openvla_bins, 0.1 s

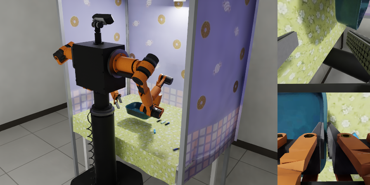R 103 165 1938, -18 86 48, 74 44 -50, 4. L -163 113 2117, 38 76 -53, 30 -65 -70, 72. Camera 938, 0 -94 -34

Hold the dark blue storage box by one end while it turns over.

128 128 128 128 128 128 3 138 128 123 111 121 108 252
